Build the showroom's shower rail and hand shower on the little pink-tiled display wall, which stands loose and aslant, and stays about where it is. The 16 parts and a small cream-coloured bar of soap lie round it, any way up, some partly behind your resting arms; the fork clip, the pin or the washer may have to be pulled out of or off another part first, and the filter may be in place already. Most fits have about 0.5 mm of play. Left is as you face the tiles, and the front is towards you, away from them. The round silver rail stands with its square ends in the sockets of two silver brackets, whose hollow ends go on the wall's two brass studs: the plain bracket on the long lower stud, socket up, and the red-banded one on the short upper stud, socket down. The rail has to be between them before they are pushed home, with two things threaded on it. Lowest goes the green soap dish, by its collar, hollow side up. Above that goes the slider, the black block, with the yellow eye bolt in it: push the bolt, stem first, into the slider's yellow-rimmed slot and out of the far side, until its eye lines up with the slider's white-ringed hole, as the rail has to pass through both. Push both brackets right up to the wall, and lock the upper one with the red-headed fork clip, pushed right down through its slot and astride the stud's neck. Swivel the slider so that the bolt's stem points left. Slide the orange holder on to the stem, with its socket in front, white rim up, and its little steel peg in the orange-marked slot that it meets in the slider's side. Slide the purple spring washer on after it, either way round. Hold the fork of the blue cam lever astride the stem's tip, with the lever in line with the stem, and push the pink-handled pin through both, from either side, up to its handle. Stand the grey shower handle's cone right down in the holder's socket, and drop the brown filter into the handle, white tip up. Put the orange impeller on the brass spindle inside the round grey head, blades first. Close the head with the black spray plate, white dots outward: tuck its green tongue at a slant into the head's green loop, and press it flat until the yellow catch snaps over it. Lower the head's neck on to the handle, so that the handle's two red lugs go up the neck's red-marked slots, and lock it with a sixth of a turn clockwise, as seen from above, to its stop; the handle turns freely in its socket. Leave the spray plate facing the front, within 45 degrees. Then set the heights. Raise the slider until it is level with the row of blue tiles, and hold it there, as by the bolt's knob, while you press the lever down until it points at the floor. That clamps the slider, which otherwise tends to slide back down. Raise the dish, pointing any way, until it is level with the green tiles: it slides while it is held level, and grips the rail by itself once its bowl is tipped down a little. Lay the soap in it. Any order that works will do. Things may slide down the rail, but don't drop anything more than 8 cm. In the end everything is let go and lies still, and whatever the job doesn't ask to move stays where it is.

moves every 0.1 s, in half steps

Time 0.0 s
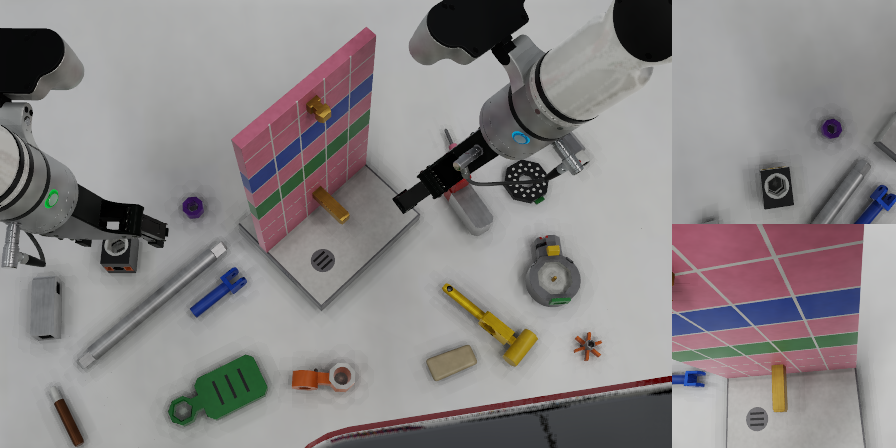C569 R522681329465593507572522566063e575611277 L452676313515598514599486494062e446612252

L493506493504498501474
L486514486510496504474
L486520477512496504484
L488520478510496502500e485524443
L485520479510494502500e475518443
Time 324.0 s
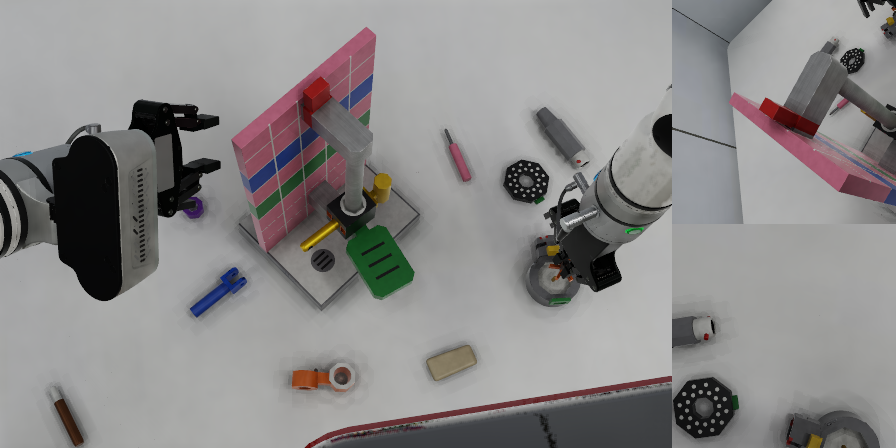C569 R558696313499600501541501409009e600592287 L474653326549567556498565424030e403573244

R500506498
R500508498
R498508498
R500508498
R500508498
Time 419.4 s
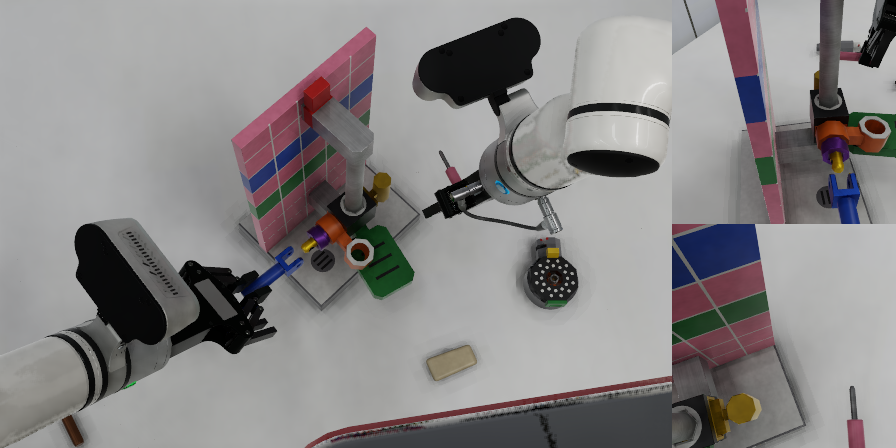C569 R532687327489596524591500542010e588585295 L482685305553569549565503424012e412601226

R498488475e511506496
R500488474500496498491e509506495
R496490473
R495494479
R497494481500496500491
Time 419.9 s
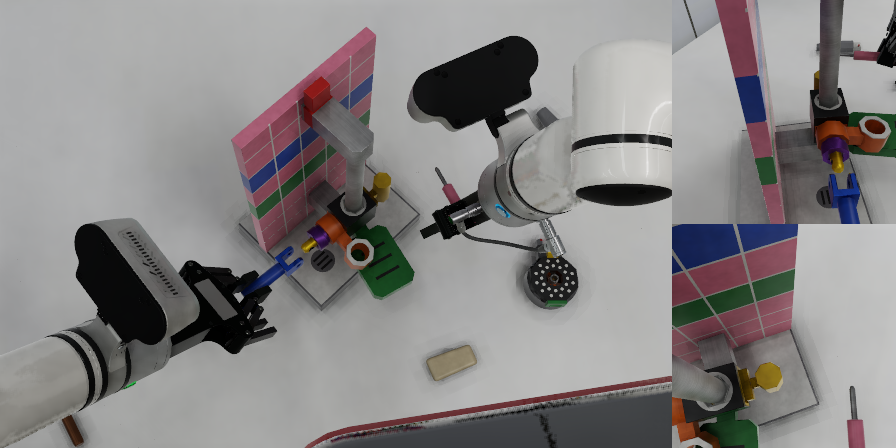C569 R531684322489596524590500544010e590585295 L482685305553569549565503424012e412601226

R496494475
R495494471500496500491
R494494473
R493494470500494500491
R493494470500494500491
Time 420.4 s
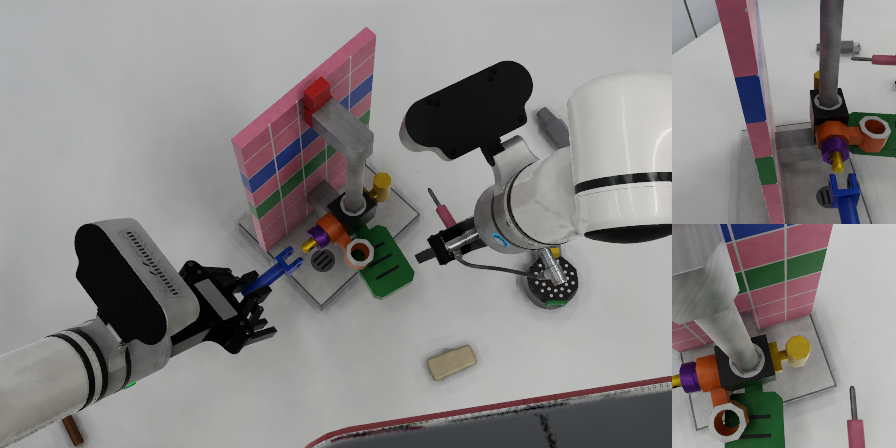C569 R529682315487596524588500547010e590586295 L482685305553569549565503424012e412601226

R493496470
R495498479
R492500476500496500491
R490500474500494500491
R487500467500494500491
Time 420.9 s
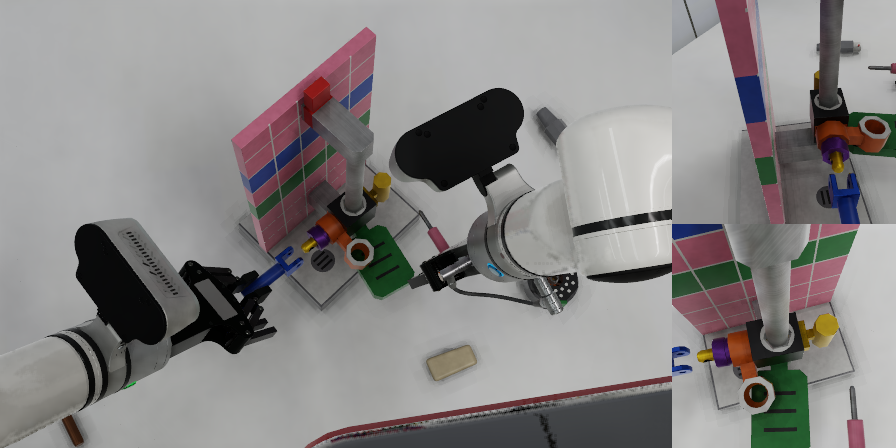C569 R527682309487596524587500550009e588587294 L482685305553569549565503424012e412601226

R489498470500494500491
R487498469500494500491
R487498471500496500491
R487500471500494500491
R491500480
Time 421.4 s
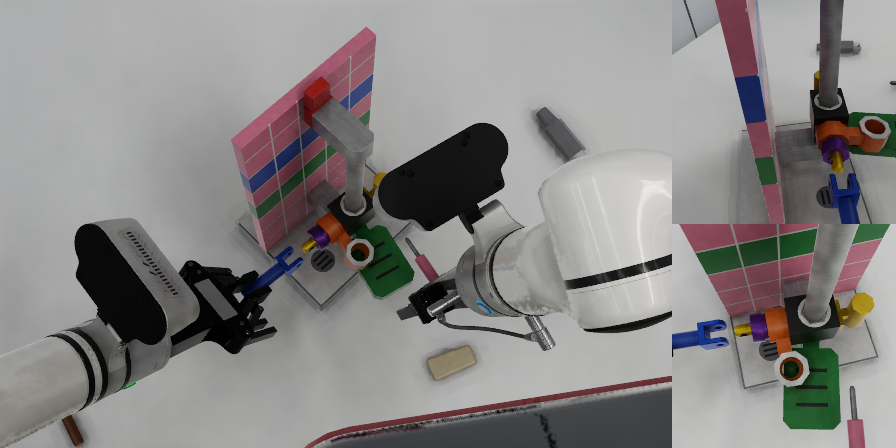C569 R524681303486596523585500553009e586589294 L482685305553569549565503424012e412601226

R489502482500496500491
R483502479500496500491
R480504472500494500491e483520491
R480504472500492500491e483522491
R480506472500494500491
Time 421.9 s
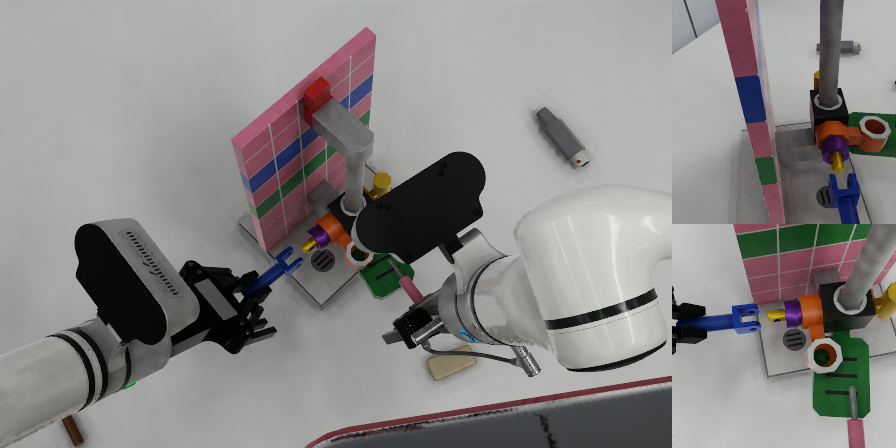C569 R520682298485596523583499556009e582592293 L482685305553569549565503424012e412601226

R487504482
R484506487500494500491
R479508490500494500491
R473510489500492500491
R477508490500494500491
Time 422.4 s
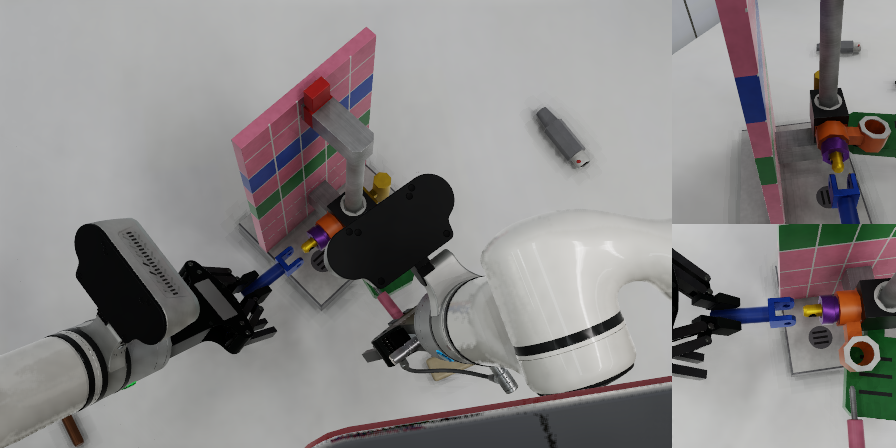C569 R515684295484596523580499560009e578594292 L482685305553569549565503424012e412601226

R480508497502496500491
R481510503502494500491
R481510505
R483508505500496502491e493510493
R485506504e495510493
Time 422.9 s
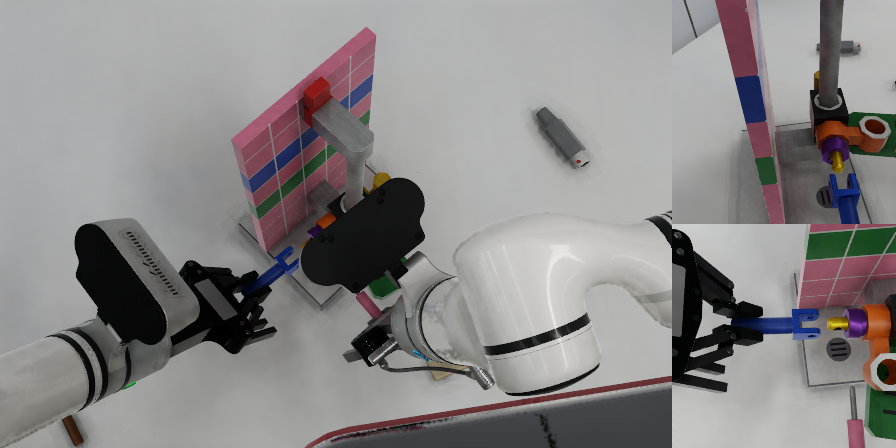C569 R511686296483596523577499564009e575595291 L482685305553569549565503424012e412601226

R489506502
R489504504500498500491
R489504506
R489502506
R491502507
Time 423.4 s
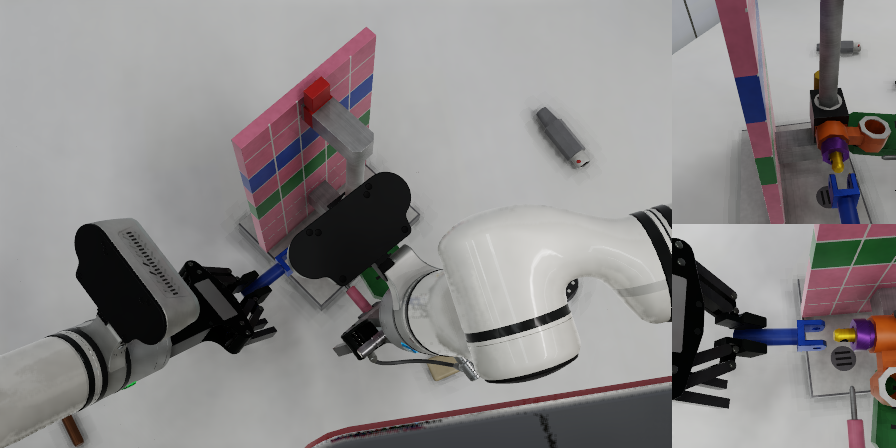C569 R509687298483596523577499564009e573595291 L482685305553569549565503424012e412601226

R491500505
R493500505
R493502503
R495500503
R495500503
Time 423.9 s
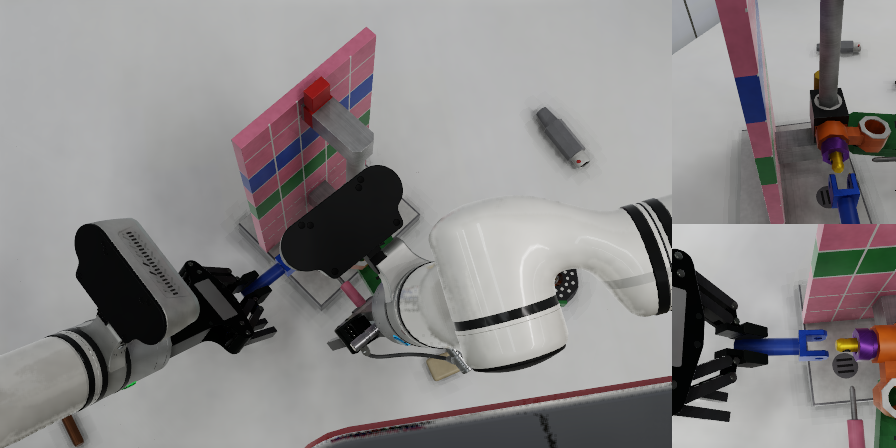C569 R507687299482596523577499564009e572595291 L482685305553569549565503424012e412601226

R493500503
R493500503
R493498503
R495498505
R495500503
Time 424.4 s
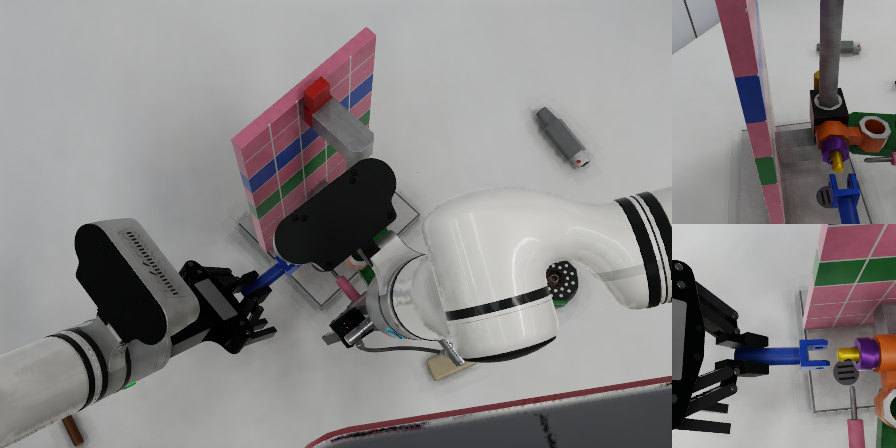C569 R506687300482596523577499564009e571595291 L482685305553569549565503424012e412601226

R495500503
R493500503
R493500505
R495500503
hold
